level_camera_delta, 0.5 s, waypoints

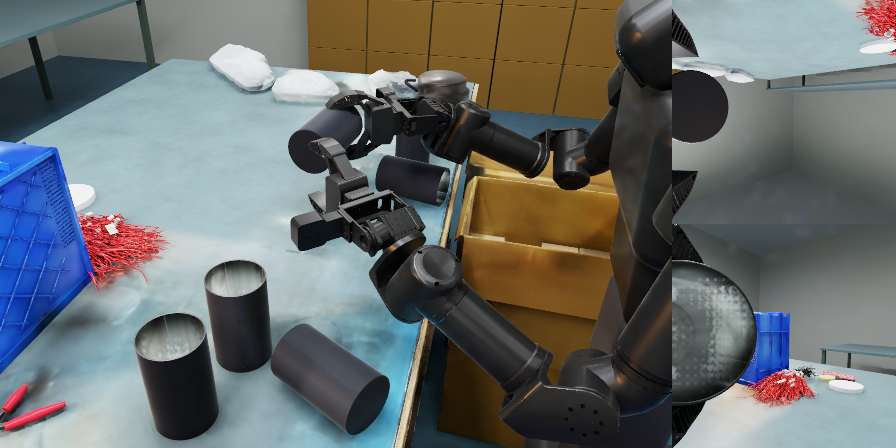R -29 445 1073, -96 3 -26, 2 100 4, 90. L -48 445 908, -53 -5 85, 1 -100 -6, 94. Camera 663, 0 53 85, 100 1 0

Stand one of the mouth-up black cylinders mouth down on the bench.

R500500500500500500485 L525504563496513491500
